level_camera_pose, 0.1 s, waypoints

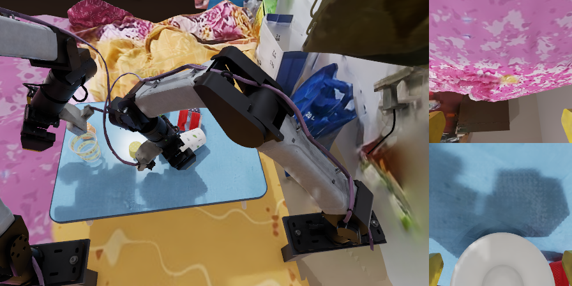R -69 630 377, 29 94 20, -61 1 79, 94. L -401 515 353, -66 72 -20, 28 -1 -96, 94. Camera 662, 5 84 53, 100 -6 0
R483658344529594520439501579094 L400629338434572480528499404094

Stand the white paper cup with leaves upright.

R483658344529594520439502579094 L400629338433572480528499404094
